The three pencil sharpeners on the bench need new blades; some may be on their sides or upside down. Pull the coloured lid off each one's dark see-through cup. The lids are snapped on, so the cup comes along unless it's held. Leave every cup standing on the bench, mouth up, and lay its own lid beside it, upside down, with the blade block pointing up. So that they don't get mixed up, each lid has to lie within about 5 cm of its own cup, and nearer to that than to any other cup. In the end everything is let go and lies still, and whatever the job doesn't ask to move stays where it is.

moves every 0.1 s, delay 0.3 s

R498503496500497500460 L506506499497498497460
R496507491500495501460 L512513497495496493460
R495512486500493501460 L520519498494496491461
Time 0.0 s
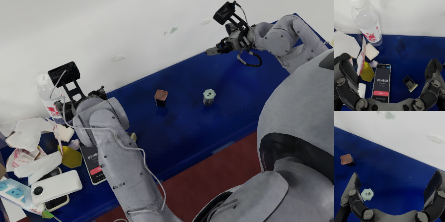C556 R541668432435556552561497579121e638665355 L439666370456558569584499555120e507658265

R494516482500492501479 L524523496493495491480
R495514484499494500491 L522520497495496492491
R496513485499494500500 L523521497494496491500
R494511485500492501500 L524525495493495490500
R496512487500493500500 L521521498494496492500
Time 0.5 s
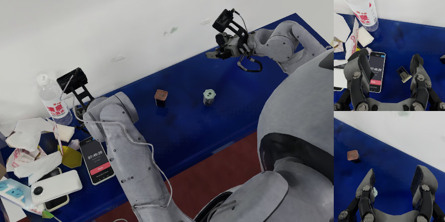C556 R538672427429554545553497585070e641665353 L446675368459570559579494562070e509659268

R497511488500493501500 L519521497493495491500
R496511487499491501500 L521523496491494488500e496498508
R497512488499490501500 L520521497491493487500e492496511
R497509491500490501500 L516518497491493488500
R498508492500490501500 L513515498491493488500
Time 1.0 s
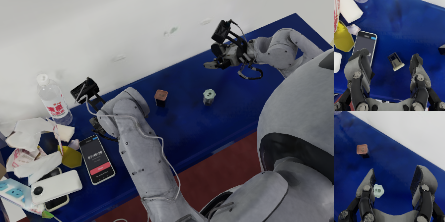C556 R535676419423552535541498591070e645664352 L457687365468583545571489570069e511659271

R498506493500491501500 L512513499490493488500
R499506495500491501500 L499511492487494492500e438463498
R498504496500490502500 L503509497489495490500
R499504498500490502500 L502507497490494490500
R499503498501491501500 L501506497490493489500
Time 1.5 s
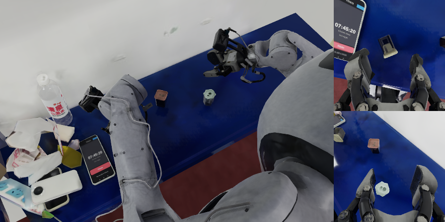C556 R534680414416551520523500597070e648662355 L466696364486595527557486581069e494651272

R499503498501491501500 L500505497490493489500
R498503496500490502500 L499505498490493489500
R498504497500492501500 L499504498489493489500
R498503497500493501500 L500504499489492489500
R498501498500496501500 L499504499490492489500
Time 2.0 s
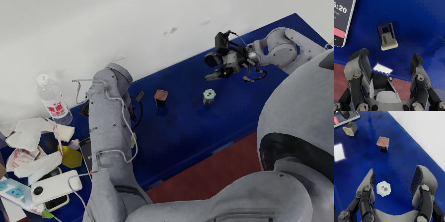C556 R533682412412548504505500600070e650661361 L470700362506599509544489589069e480637280

L499504499490493488500
L499504499491494491500
Re505496506 L497505499493495494500
Re505496506 L498503499496497497500
L497501499
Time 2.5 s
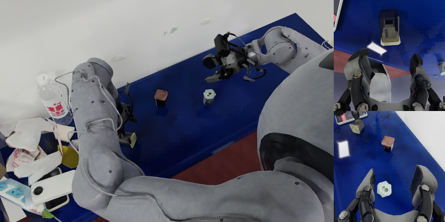C556 R532683410412547497497500600070e650660364 L472702361529596494530497595069e477626292

hold
hold
hold
L503506501
L504512500
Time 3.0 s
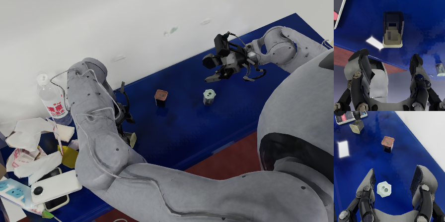C556 R532683411412547497497500600070e651659365 L471703361532594490527501596069e478622298

L505519500500501499500
L505523500
L505521499e506502508
L504517498e504500506
L498512496
Re504497504 L501508499
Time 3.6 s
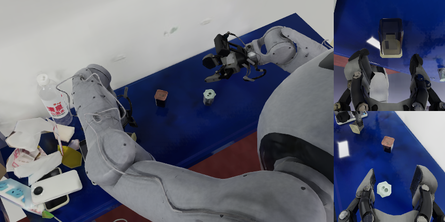C556 R532683411412547497497500600069e651659365 L473711362534594490528500596069e481625300

Re504497504 L501505500500500500460
L500503500500500500460
L500501500500500500460
L500501500500500500460
L500501500500500500460
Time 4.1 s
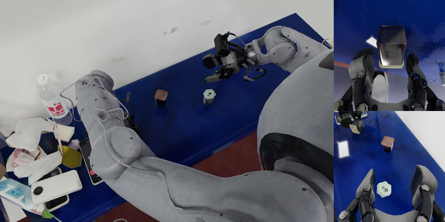C556 R532683411412547497497500600069e652658366 L474715361533594490528501596050e483625302

L500501500500500500460
R501498499504498502500 L503492501504501498490
R501497498507496504500 L506483501508502496490
R503499495509495505500 L514477502510503495490
R504500494510495506500 L523475504510503495490e481496469
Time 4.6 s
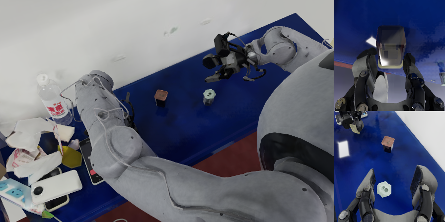C556 R532683411411546497496499600069e652658366 L474715361534594490528500596045e482625301

R505501493509495504500e515491503 L525477505510503494490e485495474
R505501493508495504500e516489507 L523480502508503496490
R504501492509495504500 L527481504508502496490
R504503492508495504500 L533481506509502495490
R503502494505497503500 L522487503507502496490
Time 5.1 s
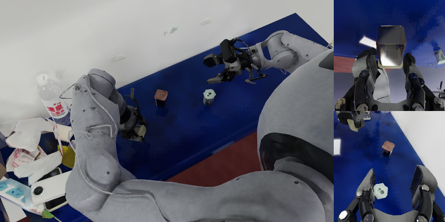C556 R533681408407537497489481598069e656656366 L483704363542591504531481593045e474625287

R503503494506497502500e509492506 L522488503506502496490
R503502493508496504500e510490507 L527486505508501496490e498503487
R504502491509494504500 L533484506509502495490e499505486
R504503494505496502500 L521491501506502497490
R503502494506496503500 L523490503507502496490
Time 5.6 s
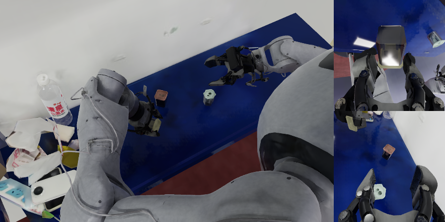C556 R534681406405530495484467593069e660653367 L497696366549586515532466589045e473628279

R504501492510495506500 L528487505510502495490
R504503491509495504500 L527488504509503495490
R504504490510494504500 L525490503510503494490
R504501489513493507500 L527488506513503492490
R505503488513492507500 L527490504514503491490e505508487
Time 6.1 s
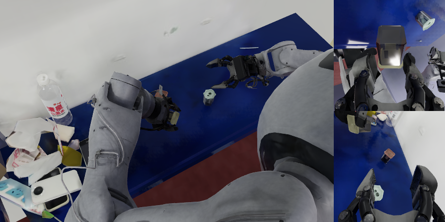C556 R535680402403523491480451585069e663650369 L511690368556579526532451581045e475632274

R504504487513492507500 L523492503514503492490e504507487
R503503488514492508500 L518495501513503493490
R503501488514492508500 L518495502513503492490
R502501488514492507500 L514495502514503492490
R501501488514492507500 L512496502514503492490
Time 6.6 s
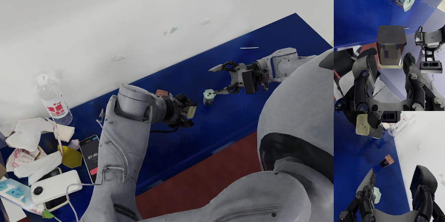C556 R537680397402513482478430568069e665648371 L523685371567562539528429564045e478637268

R501501490514492508500 L510497502513503492490
R500502491514493508500 L509498502513503492490
R499501493514493508500 L507498501513503492490
R499500493514492508500 L506499501513503492490
R498500494514492508500 L505499502513503492490
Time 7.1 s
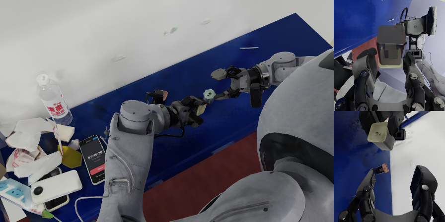C556 R537680391405505471482412543069e663648374 L530682373578540548520411541045e482641265

R497501494514492508500 L505499502513503492490
R497500495514492508500 L505499502514503492490
R496500496514493508500 L505499502514503492490
R495500497511494507500 L504500502511502493490
R495500496509495505500 L504500502508502495490
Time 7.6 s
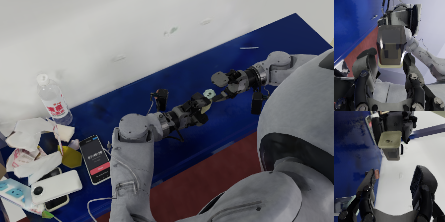C556 R537681387409500458492402516069e658650376 L534681373585515550509402516045e487646267

R497500498505497503500 L502500502504501497490
hold
hold
hold
hold
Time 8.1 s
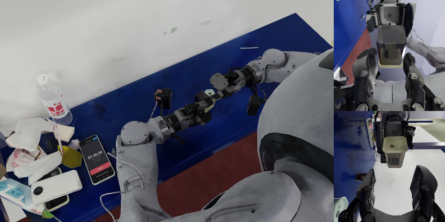C556 R535681386413500450500400500069e654652378 L536680374587500548500400501045e492649272

R491499495
R482499491
R486499493
R489499494500501500500
R488500494
R491499494
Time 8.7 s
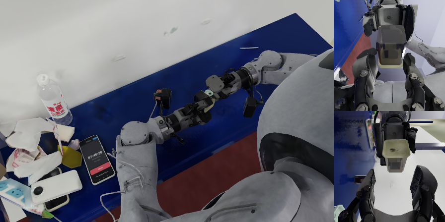C556 R531681383414499450501400501069e651654378 L536680374587500549499400500045e492649272

R494499497500500500491
R494500498501500499491 Le494496501
R496500498501500500460 Le494496501
R499499499500500500460 L500503498
R500500500500500500460
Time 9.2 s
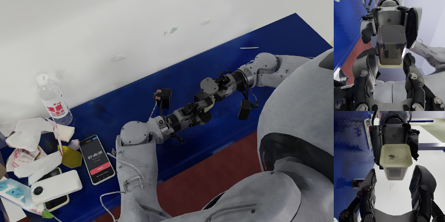C556 R527681381413500451500400500064e649655377 L536680374587499549499400500045e492649272

R500501500500500500461
R500501500500500500461
R500501501500500500461
R499500502 L500499499
R498500503 L501499498
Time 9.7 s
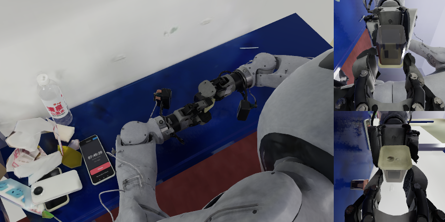C556 R526680381413500450500400500040e649655377 L536680374587500548499400501045e491649272

R497501504 L503500497
R497501505 L505500495
R496501507 L507500494
R495500507 L506501494
R496500504 L505501496
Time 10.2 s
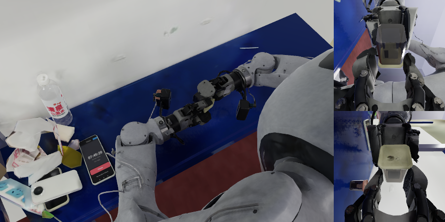C556 R526680381414500450500400500040e648655378 L536680374587500549500400500045e491648272

R497500503 L504501496
R497501503 L504501496
R498501502 L503502497
L502502498
L501502499
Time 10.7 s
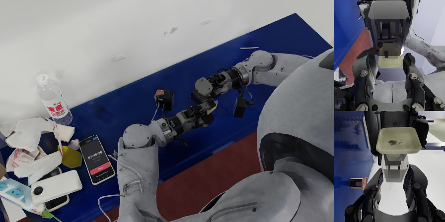C556 R524680384413500450500400500040e646656379 L538680372587499549499400500045e491649269

L501502499
L501502500
L501502500
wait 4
R504501503496502497490 L495501496502500504490
R508502506492503494490 L491502492504500508490
R510509502489505492490 L484504487506499512490
R508514496487506490490 L481506485507499515490
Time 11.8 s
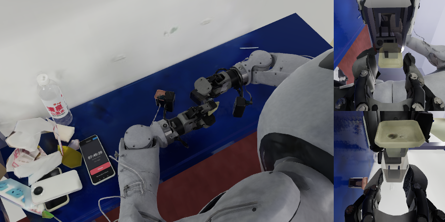C556 R524680384413500451499400501040e646656379 L539680371587500548500400500045e490648268

R504517488486505489490 L480508485507499516490
R501516486486505489490 L481508486508500515490
R498515484486505490490 L481510486508500515490
R497515483486505490490 L481511486507499515490
R496515484485506490490 L481512487507499515490
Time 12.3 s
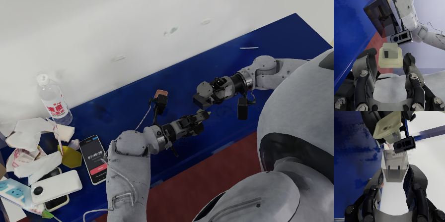C556 R526686383409505458484404523040e650655375 L531685364585516550525404489045e485645260

R495514484485506490490 L482513487507500515490
R495514483486505489490 L483514488507500515490
R495514484486505489490 L483514489508499515490
R494514484485505490490 L484515489508499515490
R494514484485506490490 L484516489507500515490
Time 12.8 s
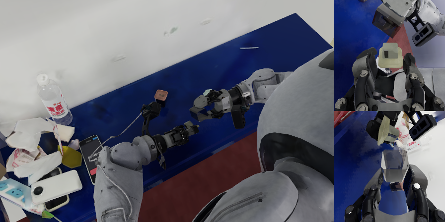C556 R524694375407513465470418549040e652657369 L521692357577533554551417478045e483641252

R493514485486506490490 L486516491507500515490e507502486
R494514486486505490490 L487516493507499515490e508503486
R494514489486506490490 L490514495507499514490
R494513491486506490490 L492513496507499514490
R495511491485506490490 L494511498507499514490
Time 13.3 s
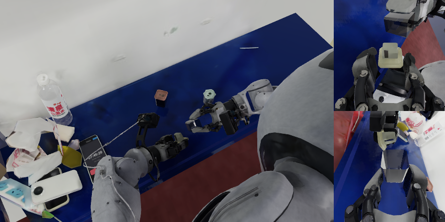C556 R521701367408522469462441571040e650661361 L513702353565546560573439468045e484640244

R495510494486506489490 L495510498507500515490
R497508495486506489490 L496508499507500515490
R497506496486506490490 L498507499507499514490
R497506497486506490490e493503493 L499506500507499514490
R497505498486506490490e493502498 L499505500507500515490
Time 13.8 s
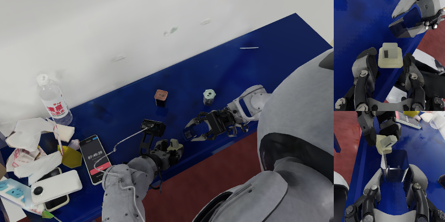C556 R518708363410533471461470587040e645664353 L509709351550555567586467462045e487640238

R498505499489504492490 L500504500506500512490
R497504499491503493490 L502505500505500509490
R498505500495502496490 L501505500502500505490
R497504500e502499512 L502505501
R498506500e504498516 L501505502
